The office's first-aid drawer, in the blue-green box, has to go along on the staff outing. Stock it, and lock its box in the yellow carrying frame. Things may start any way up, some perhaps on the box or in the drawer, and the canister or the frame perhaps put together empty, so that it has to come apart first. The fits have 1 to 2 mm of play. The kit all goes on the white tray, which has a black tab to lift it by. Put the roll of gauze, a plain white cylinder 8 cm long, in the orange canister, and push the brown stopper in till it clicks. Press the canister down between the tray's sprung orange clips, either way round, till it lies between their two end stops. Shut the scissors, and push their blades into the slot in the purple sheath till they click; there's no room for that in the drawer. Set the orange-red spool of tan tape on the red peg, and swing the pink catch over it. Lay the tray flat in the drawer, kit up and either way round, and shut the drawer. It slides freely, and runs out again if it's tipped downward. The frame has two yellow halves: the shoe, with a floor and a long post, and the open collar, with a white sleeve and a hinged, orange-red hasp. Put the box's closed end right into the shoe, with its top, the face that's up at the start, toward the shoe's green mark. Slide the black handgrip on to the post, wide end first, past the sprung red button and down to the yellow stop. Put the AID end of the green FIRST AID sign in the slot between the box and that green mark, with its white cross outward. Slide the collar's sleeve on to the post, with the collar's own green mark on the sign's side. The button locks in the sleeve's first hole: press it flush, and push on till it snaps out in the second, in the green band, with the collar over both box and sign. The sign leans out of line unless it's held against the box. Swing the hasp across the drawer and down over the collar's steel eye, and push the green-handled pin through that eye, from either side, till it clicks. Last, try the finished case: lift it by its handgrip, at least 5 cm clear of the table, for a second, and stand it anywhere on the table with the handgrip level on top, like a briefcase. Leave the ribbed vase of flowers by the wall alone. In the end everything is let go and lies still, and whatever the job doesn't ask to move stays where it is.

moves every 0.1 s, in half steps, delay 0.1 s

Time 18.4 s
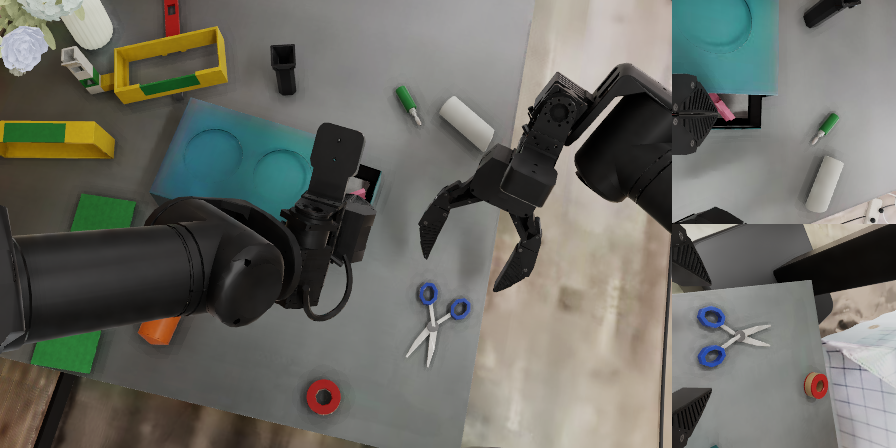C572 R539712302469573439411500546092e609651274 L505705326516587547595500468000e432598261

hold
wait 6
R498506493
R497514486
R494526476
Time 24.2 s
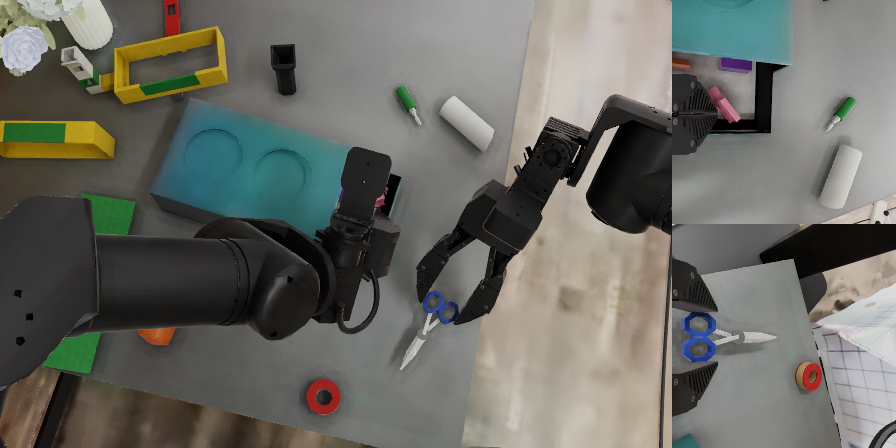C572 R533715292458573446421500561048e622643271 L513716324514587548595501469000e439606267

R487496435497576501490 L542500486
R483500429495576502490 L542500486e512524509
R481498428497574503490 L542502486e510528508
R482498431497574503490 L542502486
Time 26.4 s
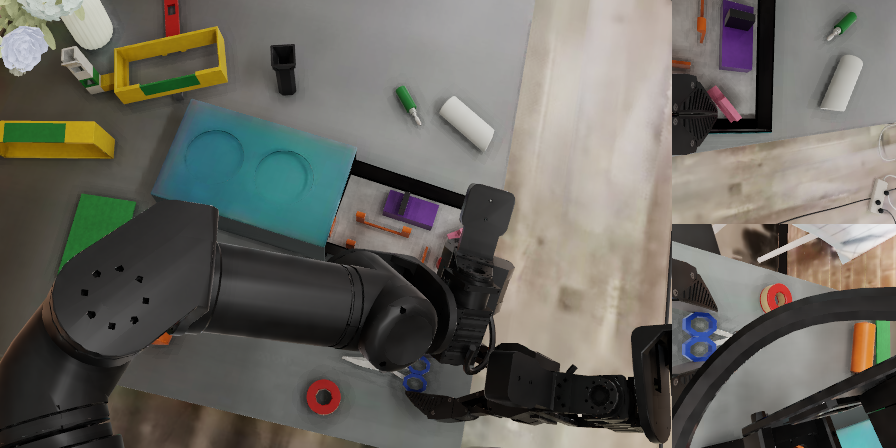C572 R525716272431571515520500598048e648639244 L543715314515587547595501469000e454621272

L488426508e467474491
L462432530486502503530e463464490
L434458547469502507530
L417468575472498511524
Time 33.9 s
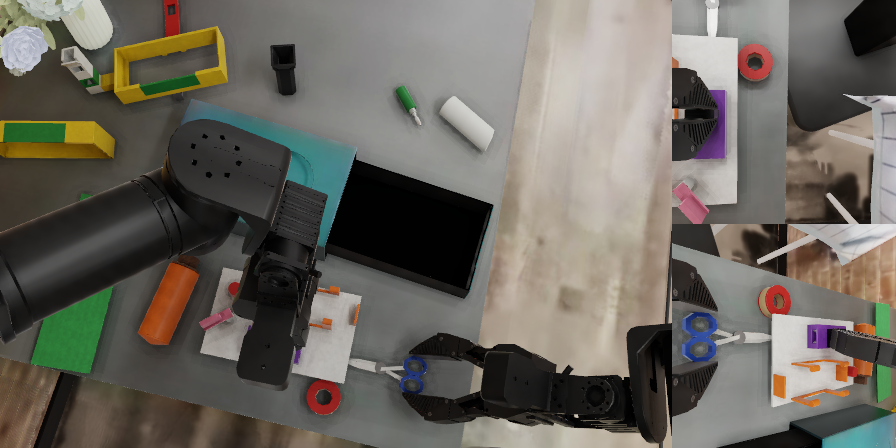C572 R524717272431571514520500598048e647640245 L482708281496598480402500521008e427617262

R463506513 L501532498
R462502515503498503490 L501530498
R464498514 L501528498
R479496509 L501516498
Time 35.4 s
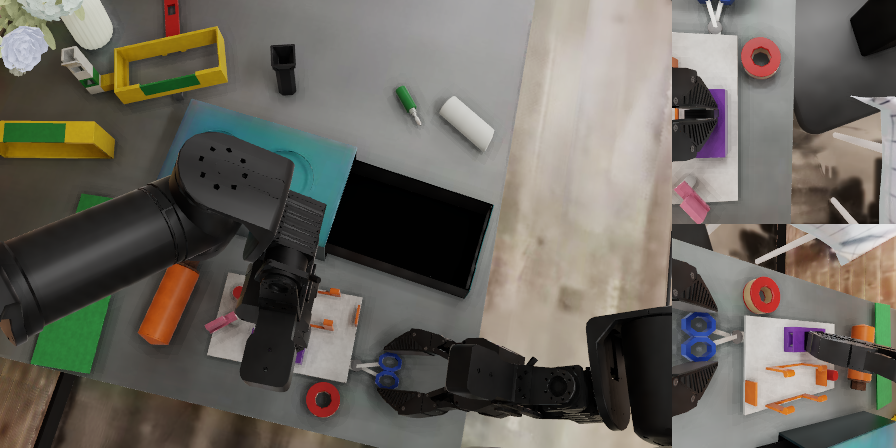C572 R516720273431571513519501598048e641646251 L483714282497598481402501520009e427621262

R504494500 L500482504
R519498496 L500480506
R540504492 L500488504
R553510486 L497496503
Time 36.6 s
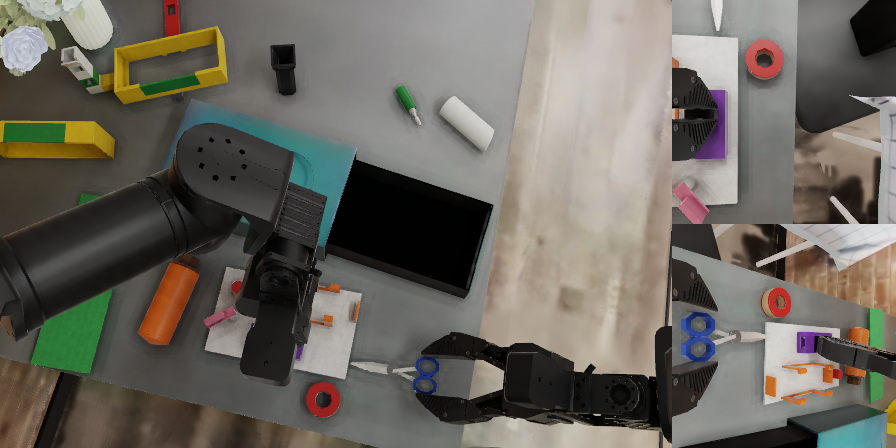C572 R528713271429570513518500598048e651636241 L483713283497598481402501520008e428620263

R511512498 L501514498
R511512498 L503506499
R511512498
R511512498
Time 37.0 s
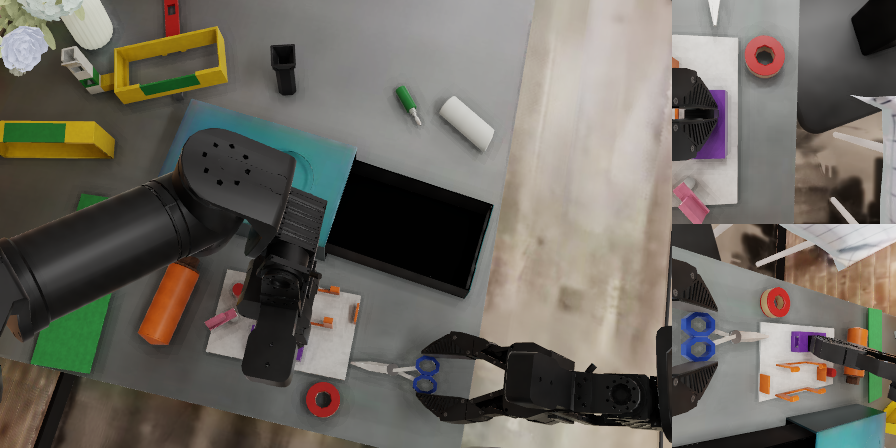C572 R528713271429570513518500598048e651635241 L483715283497598480402501520008e428621263

R511512498
R508510497
R505508498
R503504497
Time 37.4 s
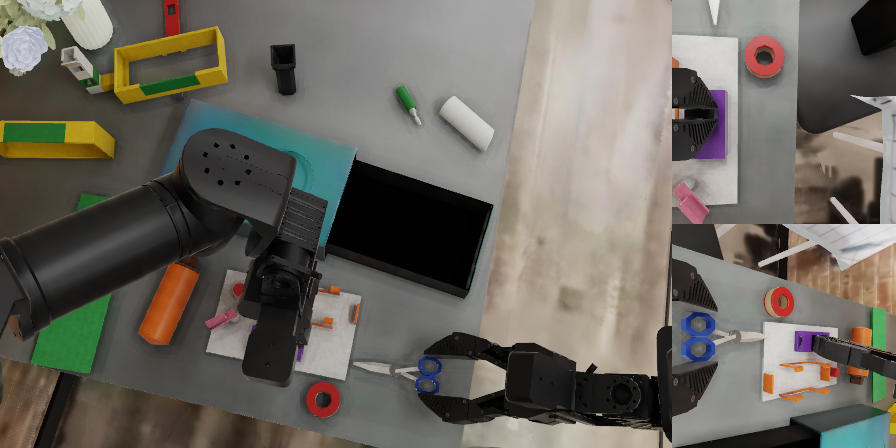C572 R529714271430570513518500598048e651635241 L483715283496598480402501520008e428621263

R503504497
R503504499
R503504499
R503504499
R503504499
R503504499
R501502496
R501502496
hold
R491504501
R483506504499502502490
R468508511500502504490
R459514512500500506490
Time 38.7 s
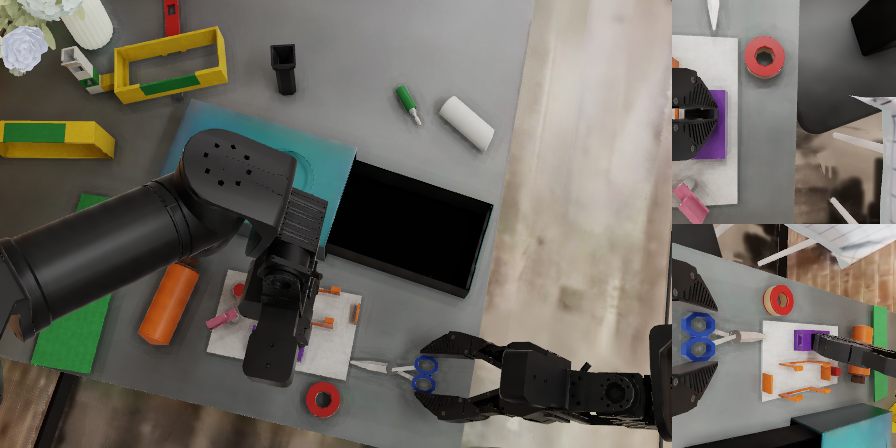C572 R527715272430570513519500598048e649637243 L483715283497598480402501520008e428621263

R453514510500500506490
R455514510500502506490
R463510507
R474510505
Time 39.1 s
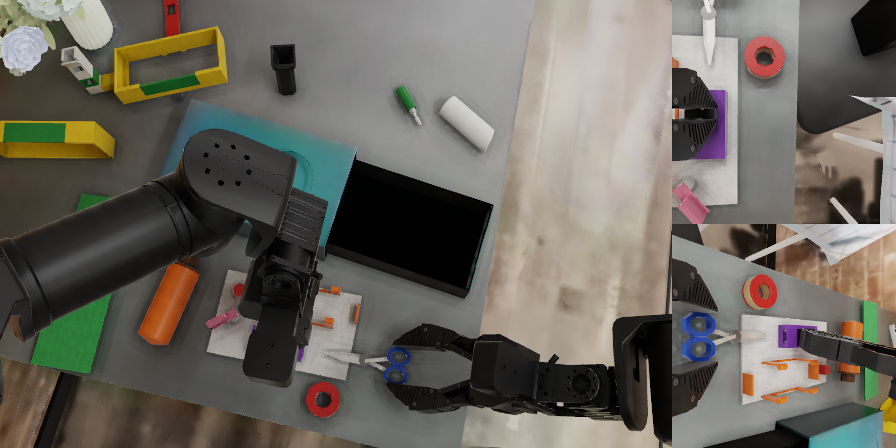C572 R518717275427567514519501598048e645644247 L483715282497598480402501520008e428621263

R486506503
R495502502
hold
hold
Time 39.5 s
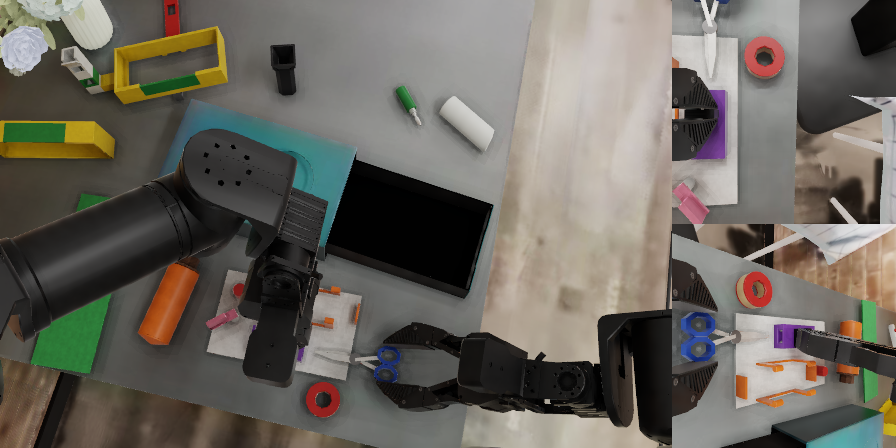C572 R516718275427567514519501598048e643646249 L483715282497598480402501520008e428621263

hold
R491500501501500503490
R487500501
R485502501
R485502501499502502490
R484500502
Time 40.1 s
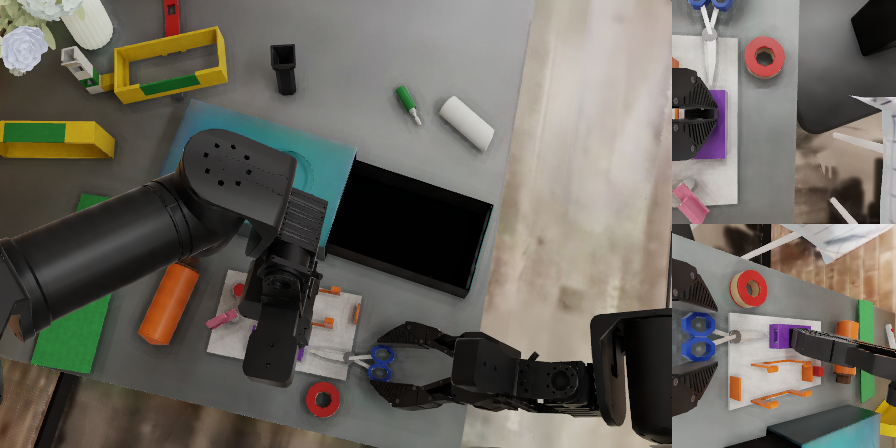C572 R514718276426566514519501598048e641647250 L483715282497598480402501520008e428621263

R485500501
R491500501
R493496502
R494496500
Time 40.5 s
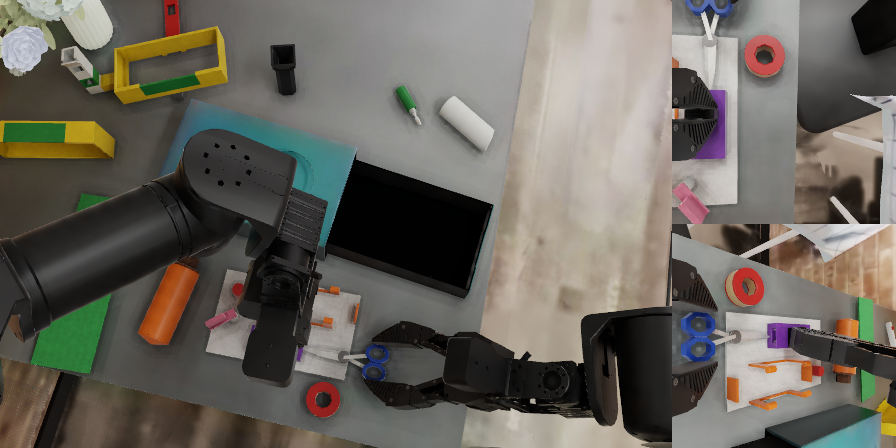C572 R512719276426566515521501598048e640649251 L483716283496598480402500520008e428621263

R494496500
R494494500
R494494500
R496496500
R496496500
R500496500
R505496498
R512496496
R516500493
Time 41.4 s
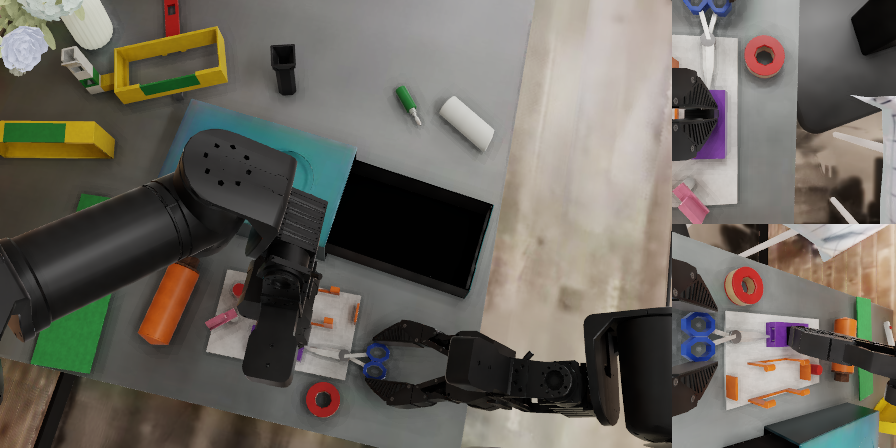C572 R513719276426565515521501598048e641648250 L483716283496598480402501520008e428621263

R510502495
R504502495
hold
hold
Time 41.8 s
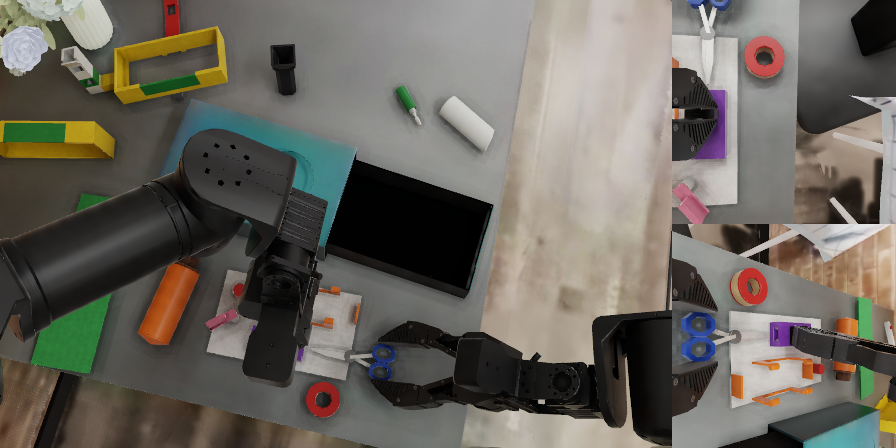C572 R514719276426565515521501598048e642647249 L483716282497598480402501520008e428621263

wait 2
R494496500
R489494502
R483492506
R482494508
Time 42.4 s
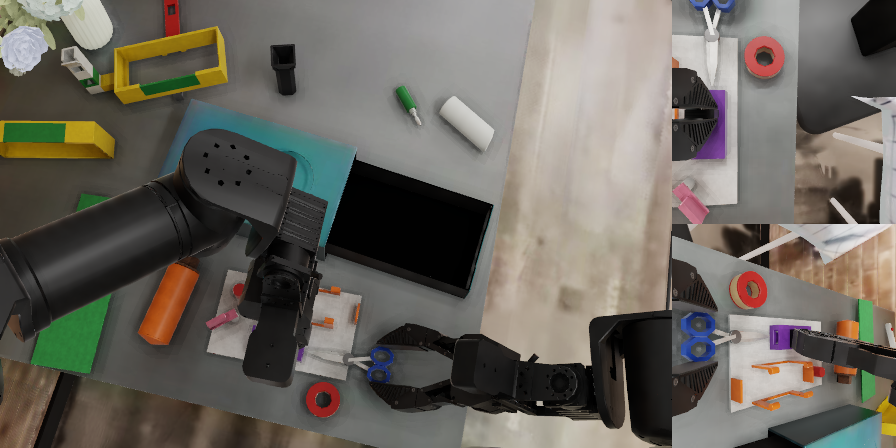C572 R513719275426566514520502598048e641648250 L483715282497598480402501520008e428621263

R489496506
R493496506
R495494507
R495494507
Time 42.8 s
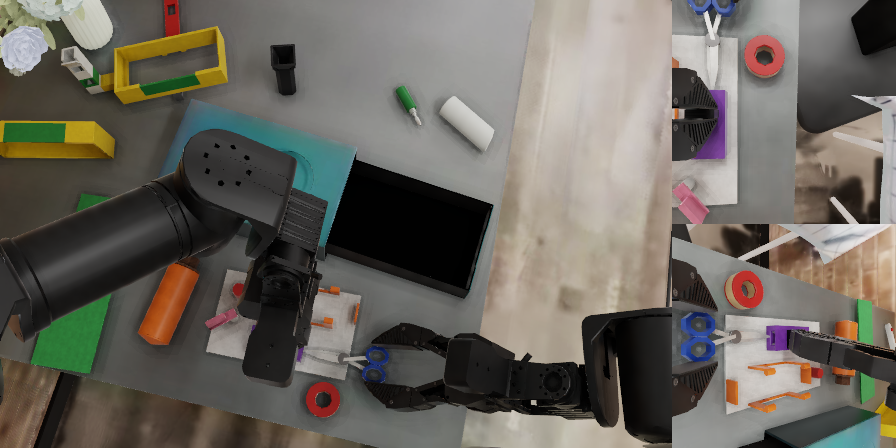C572 R512719275426566514520502598048e640648251 L483716283496598480402500520008e428621263

R493494506
R493494506
R495494507
R495494507
R493494506
R500494504
R507494503
R512496502
R513500499
R510502497
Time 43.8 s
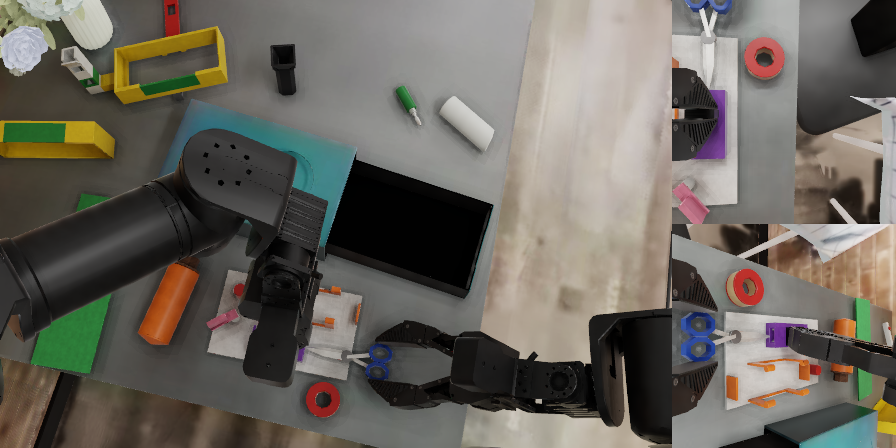C572 R514718276426565515520501598048e641647250 L483715282497598480402501520008e428621263

R503502497
hold
hold
R495502502
R490504503
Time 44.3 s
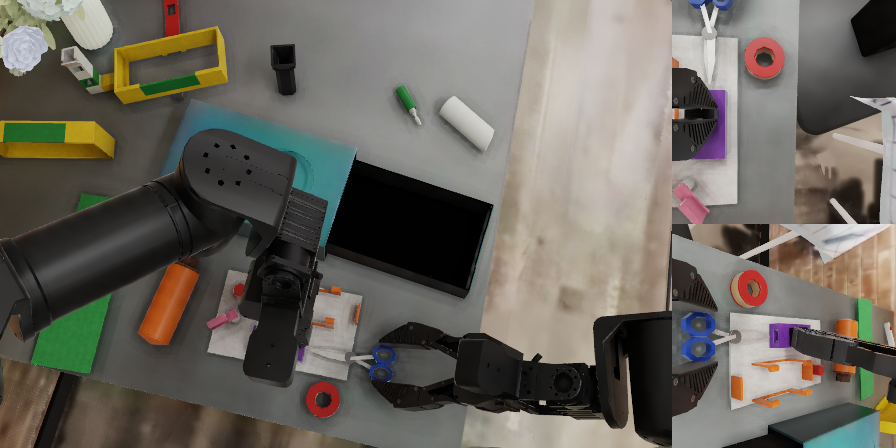C572 R514718276426566515520501598048e642647249 L483715282497598480402501520008e428621263

R486504503
R483502504
R490500505
R494498504
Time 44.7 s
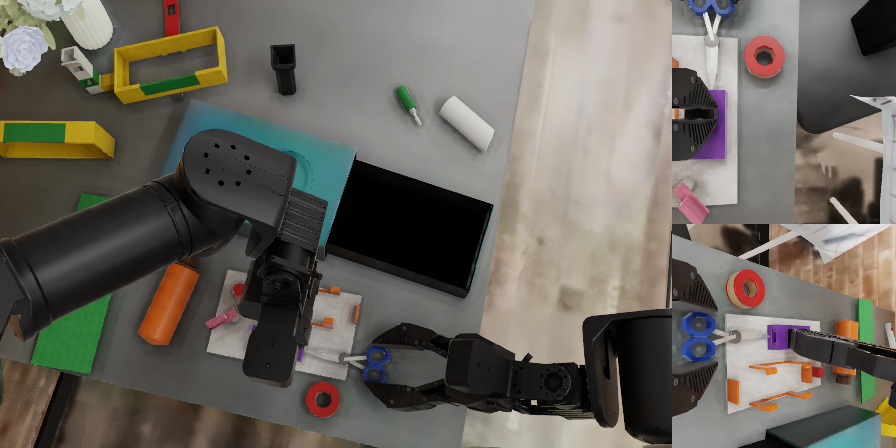C572 R512719275426566514520502598048e640649251 L483716282497598480402501520008e428621263

R496496505
R496496505
R496496505
R496496505
R496496505
R496496505
R501498503
R508498501
R513498501
R514500497
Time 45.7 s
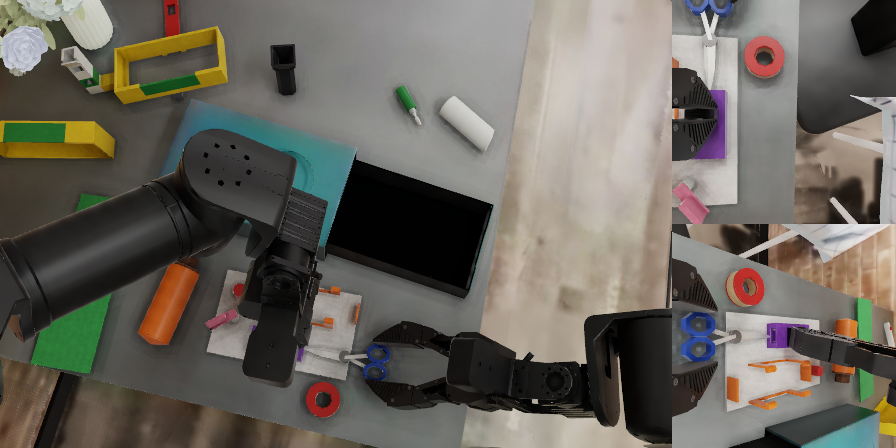C572 R513719276426565515520501598048e641648250 L483715282497598480402501520008e428621263

R510502495
R506502496
R503502497
hold
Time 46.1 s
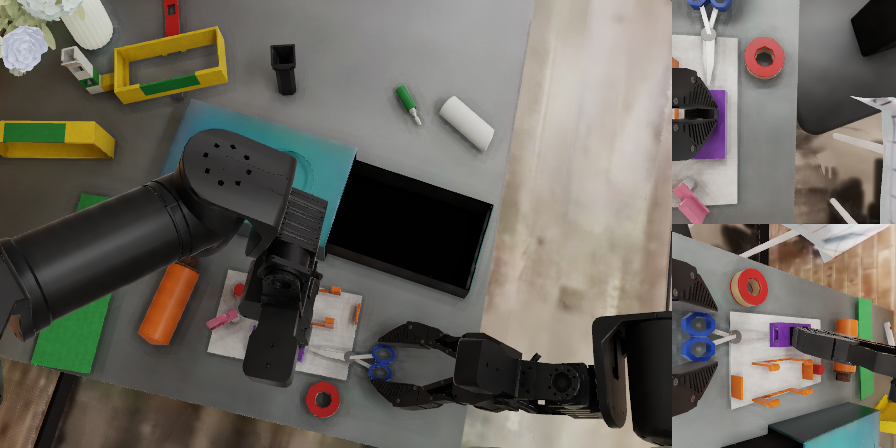C572 R514719276426565515520501598048e642647249 L483715282497598480402501520008e428621263

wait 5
R498498499501500503490
R497496501502500507490
R498498499502500507490
R501502503500500504490
hold
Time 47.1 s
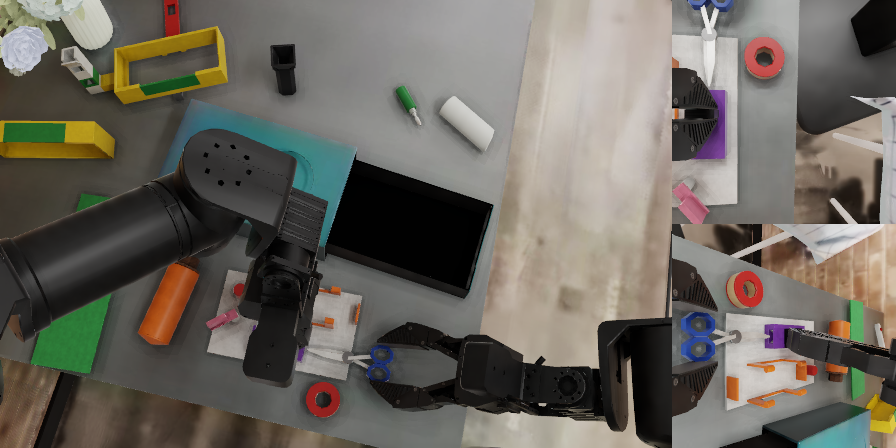C572 R514718276423562515520501598048e643647248 L483715282497598480402501520008e428621263

R503504503
hold
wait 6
R493500502
R486500503
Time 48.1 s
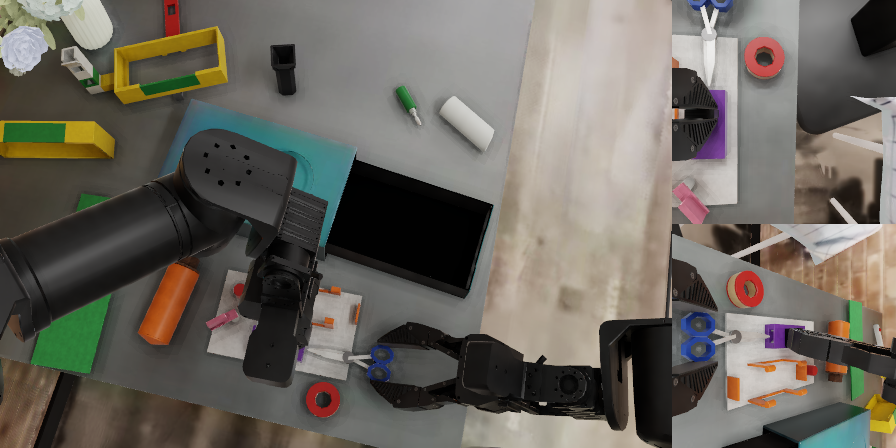C572 R514718276423562515520501598048e643647248 L483715282497598480402501520008e428621263

R474498505
R469496509
R461492511
R452484514 L505498498
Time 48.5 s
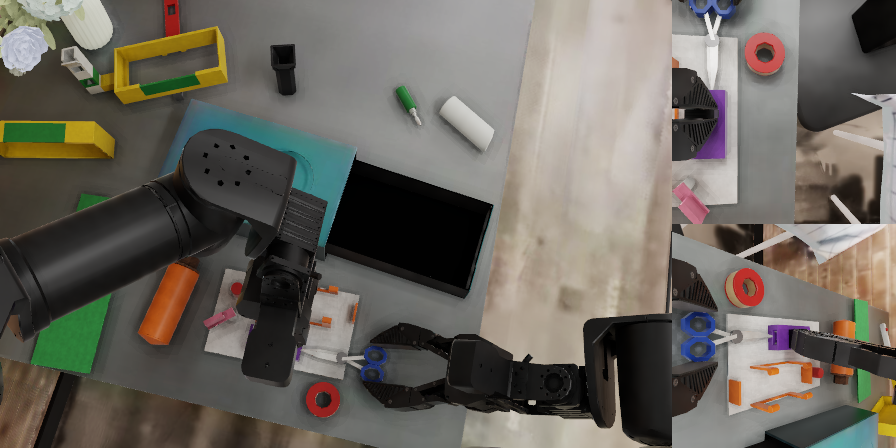C572 R511721276424563515520502598048e640650250 L482715283495598481402499520008e428621263

R449484510502500505490 L510500495
R447484509502500505490 L516500493
R455484506502502505490 L514500492
R500500500500500500490 L508500497
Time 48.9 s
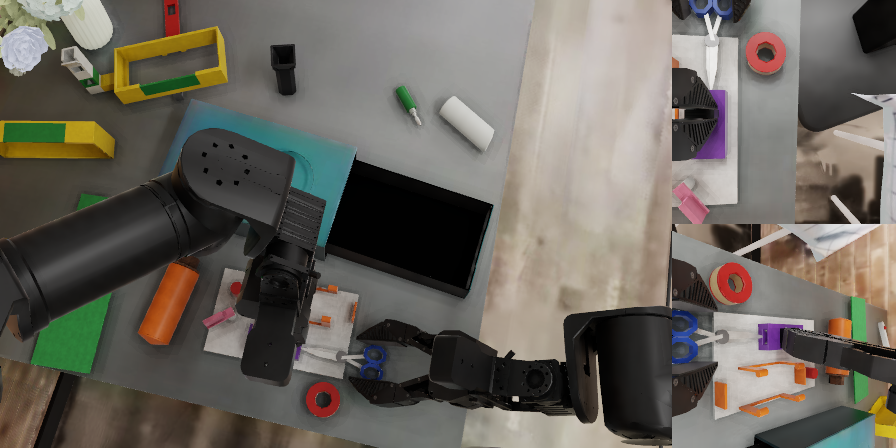C572 R506721277424563516521502598048e637652252 L482715283496598481402500520008e428621263

R500500500500500500490 L508500497
R506508511501504496500
R488496498
hold
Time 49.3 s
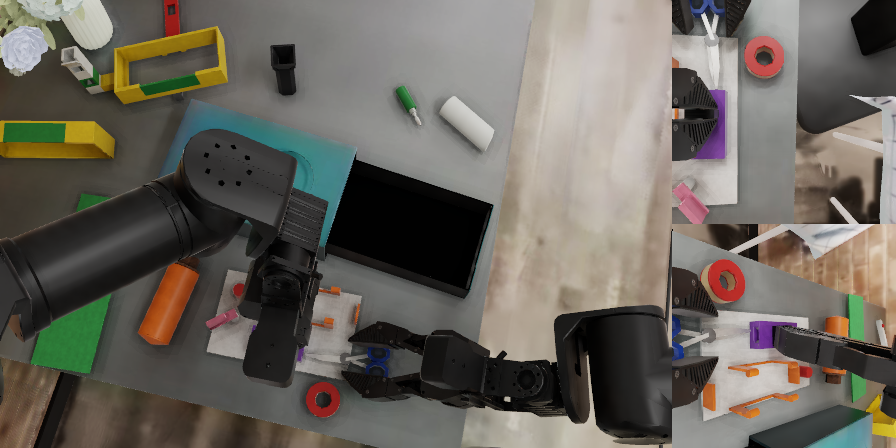C572 R505721277424563516522501598038e635654253 L483715282496598480402501520008e428621263

hold
R499490502500500500527
R501484503500500500527
R516484502502494494520
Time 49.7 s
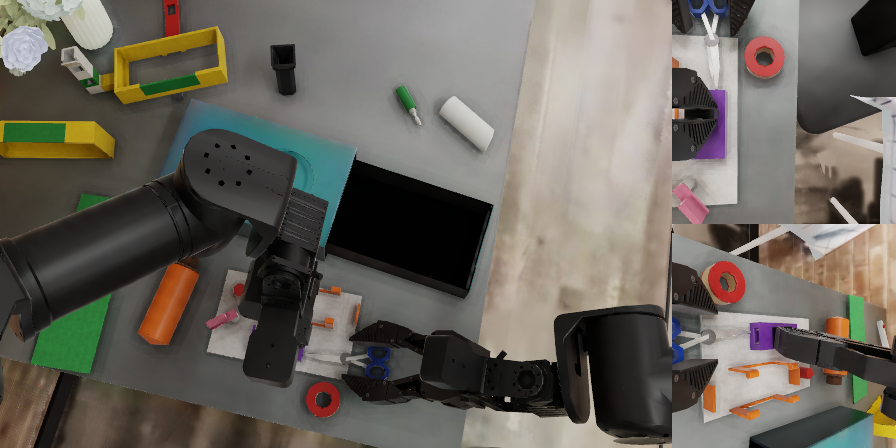C572 R505720277424563515522502598050e635653254 L483715282497598480402501520008e428621263

R532490500502488488508
R536490501501486487500
R533492502500488489500
R519502505502492494500
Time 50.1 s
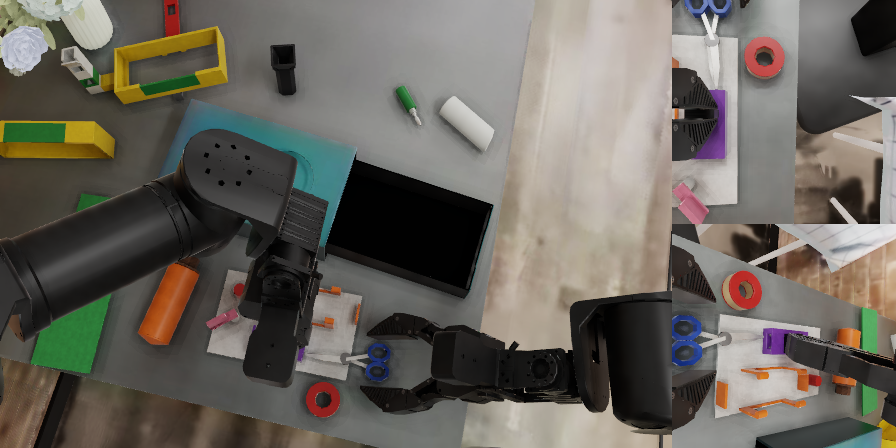C572 R511719276428569509513501599064e638649254 L483715282497598480402501520008e428621263

R507512505
R502516501
R499516497
R497508497499500497470
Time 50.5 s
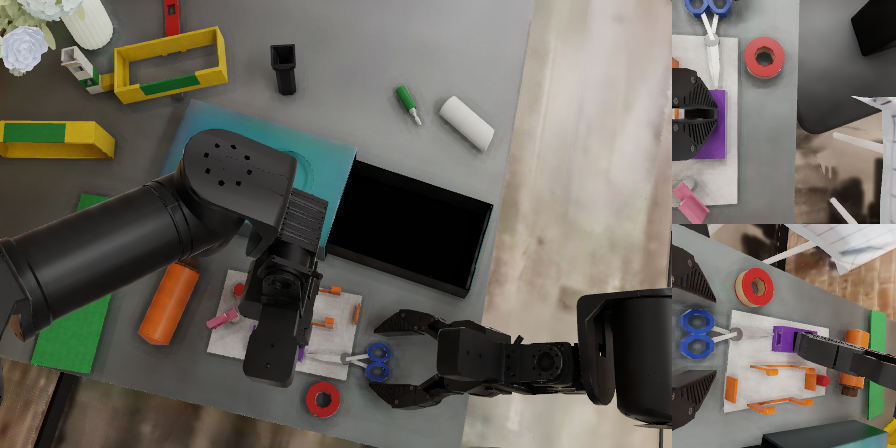C572 R513721277429570508511499599064e638648254 L483715282497598480402501520008e428621263

R497504497499500497470
R496498500502500501477
R497496501502500501487
R498498499500500500487
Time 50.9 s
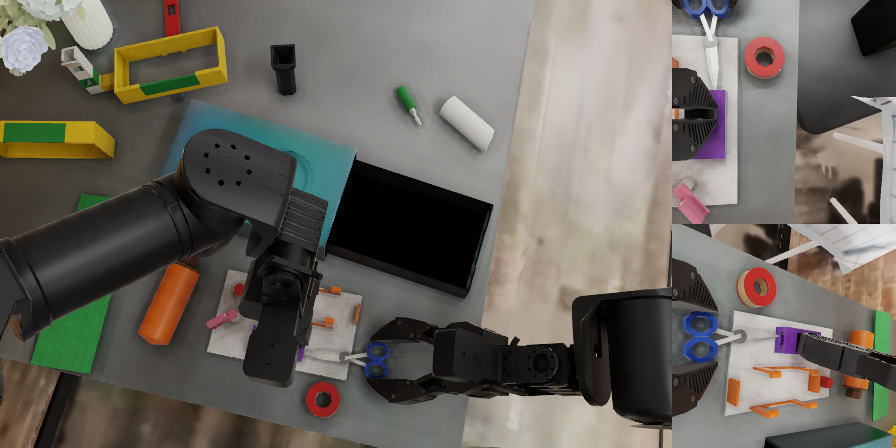C572 R513722277430571508511500599048e638648254 L483715282497598480402501520008e428621263

R498498499500498500487
hold
hold
hold
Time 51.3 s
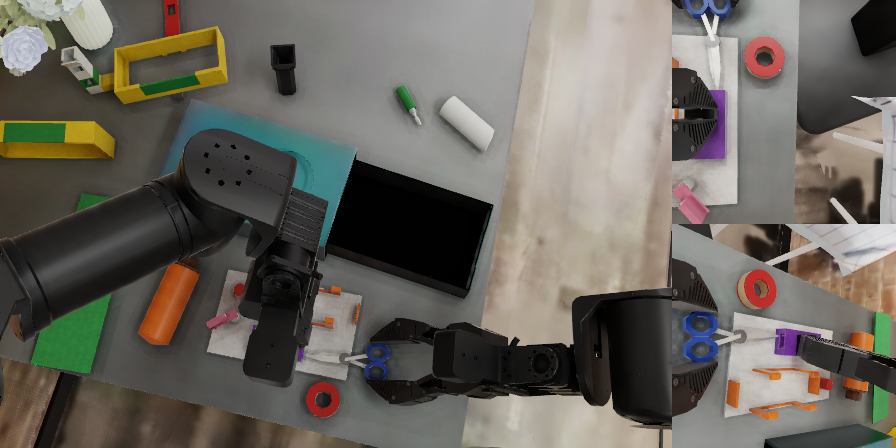C572 R513722276430571508511500599048e638648254 L483715282497598480402501520008e428621263

hold
R504494500
R510490497
R510488497500508500490
R508486497500514500490
R500490494498512499490
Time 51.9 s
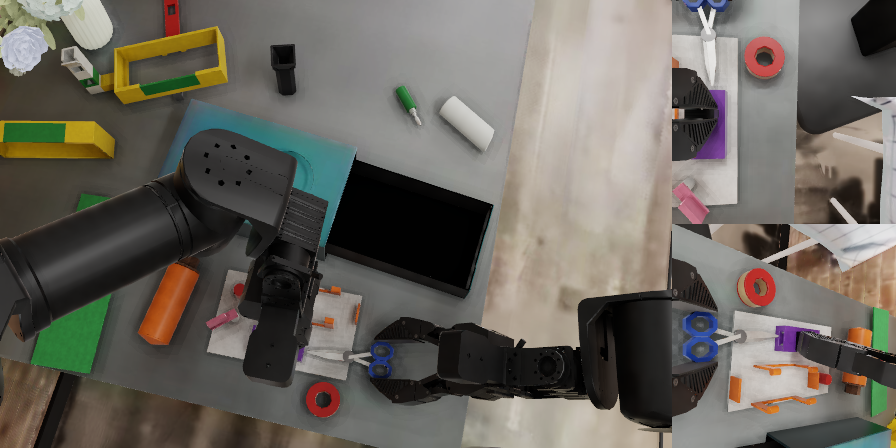C572 R514720277430571510513499599048e639647254 L483715282497598480402501520008e428621263

R498494495498512499490
R493494497499506502490
R490498494
R494500498
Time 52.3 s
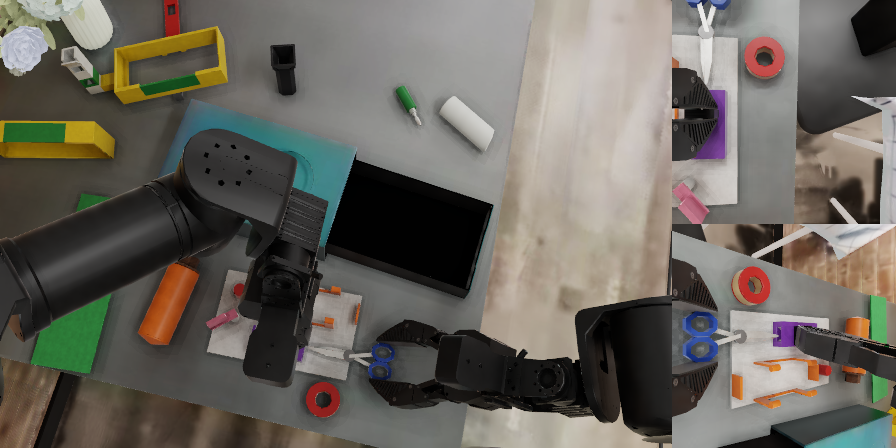C572 R513719276431571514520500598048e639648253 L483715282497598480402501520008e428621263

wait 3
R498502499
R497502501
R497504501
R497504501
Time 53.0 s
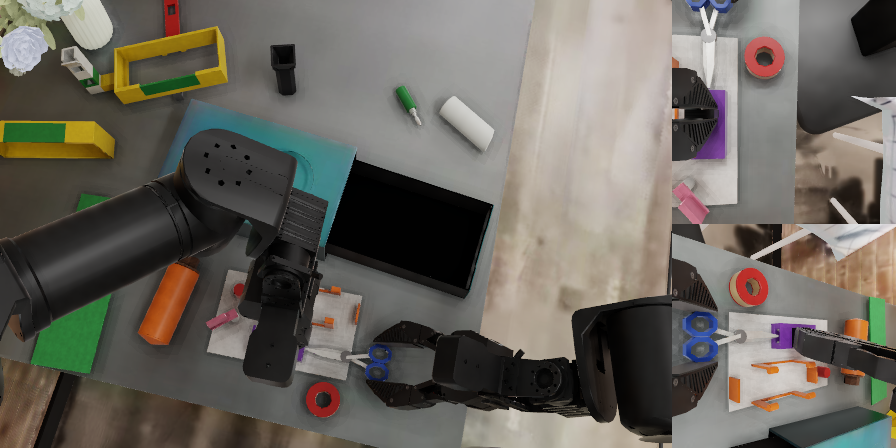C572 R513719276431571514520500598048e638648254 L483715282497598480402501520008e428621263

R497504501
R496502499
R494502498
R493500497
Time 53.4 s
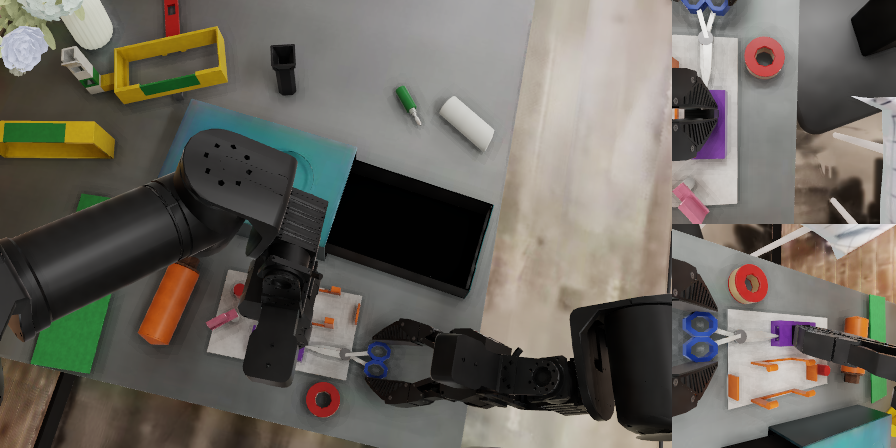C572 R512719277431571514520500598048e638649254 L483715282497598480402501520008e428621263

R494500498
R494500500
R495500502
R495500502
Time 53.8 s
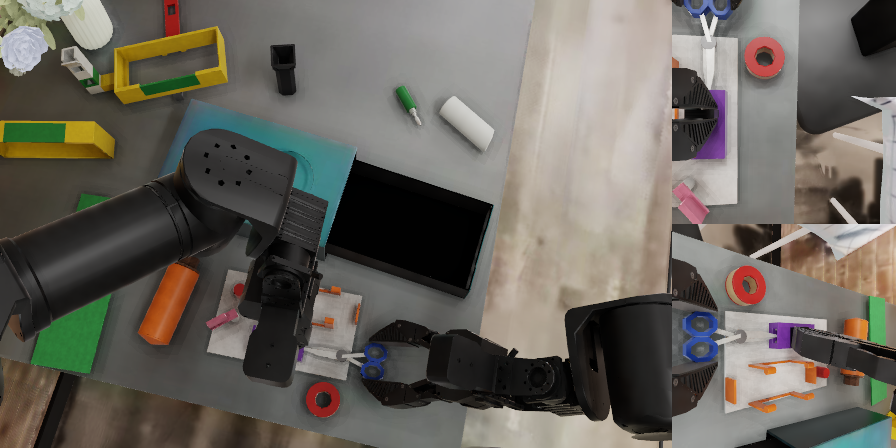C572 R511720276431571514520500598048e637649255 L483715282497598480402501520008e428621263

R495498502
R493498502
R492498503
R494498504
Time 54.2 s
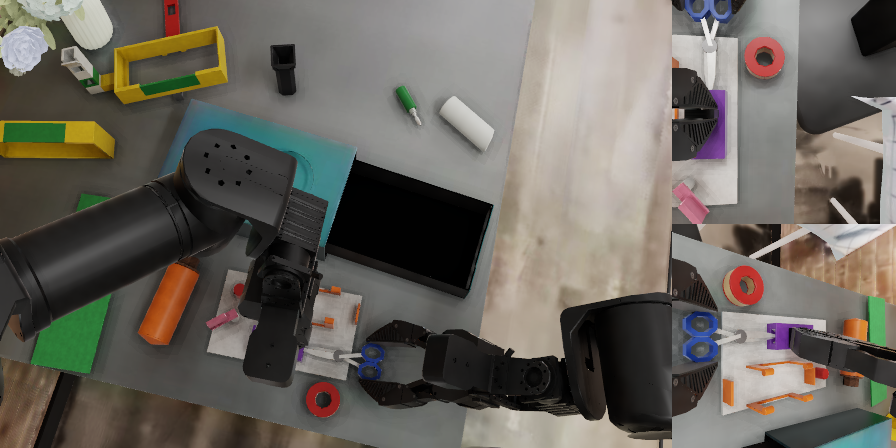C572 R510720276431571514520501598048e636650255 L483715282497598480402501520008e428621263

R497498503
hold
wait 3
R490498505
R479498505
